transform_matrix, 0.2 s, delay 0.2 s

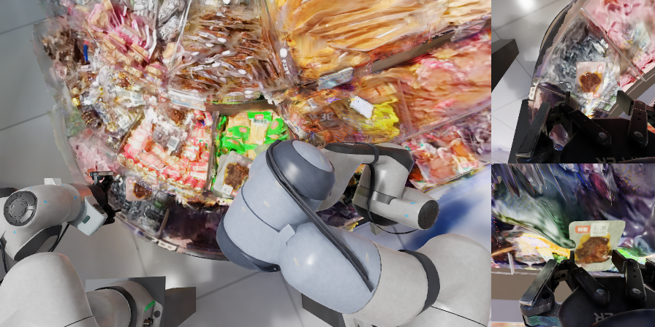R 331 -313 748, 44 25 -87, -51 86 -2, 65. L 303 366 814, 25 -23 -94, 97 0 26, 78. Camera 78 9 1852, 28 -1 -96, -4 -100 0
right matrix: -0.738 -0.515 0.437 0.331 -0.453 0.857 0.246 -0.313 -0.501 -0.017 -0.865 0.748; gripper: 0.065
left matrix: 0.058 0.965 0.255 0.303 0.974 0.001 -0.227 0.366 -0.219 0.261 -0.940 0.814; gripper: 0.078

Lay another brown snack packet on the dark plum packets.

right matrix: -0.736 -0.500 0.455 0.334 -0.446 0.865 0.230 -0.316 -0.509 -0.034 -0.860 0.740
left matrix: 0.059 0.965 0.254 0.302 0.974 0.000 -0.226 0.366 -0.218 0.261 -0.940 0.814
